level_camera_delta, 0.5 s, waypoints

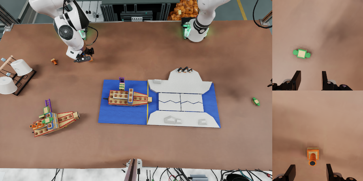R -384 843 575, -8 96 26, -96 0 -29, 58. L 818 760 277, 0 100 0, -55 0 83, 40. Camera 936, -2 94 33, 100 2 0

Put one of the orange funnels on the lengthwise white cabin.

R500500500500500500501 L506503486501498499501
